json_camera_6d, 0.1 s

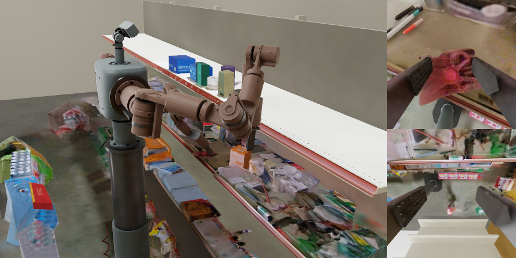R 185 50 1438, -2 94 34, 37 32 -87, 82. L 64 114 2101, 49 52 70, 71 24 -66, 67. Camera 852, 0 -94 -34
{"right": {"position": [0.185, 0.050, 1.438], "rotation": [0.930, -0.108, 0.353, 0.368, 0.323, -0.872], "gripper": 0.082}, "left": {"position": [0.064, 0.114, 2.101], "rotation": [0.512, -0.821, 0.252, 0.709, 0.238, -0.664], "gripper": 0.067}}

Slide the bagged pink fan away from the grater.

{"right": {"position": [0.185, 0.050, 1.438], "rotation": [0.930, -0.107, 0.352, 0.367, 0.322, -0.873], "gripper": 0.082}, "left": {"position": [0.056, 0.117, 2.098], "rotation": [0.436, -0.833, 0.340, 0.811, 0.201, -0.549], "gripper": 0.066}}
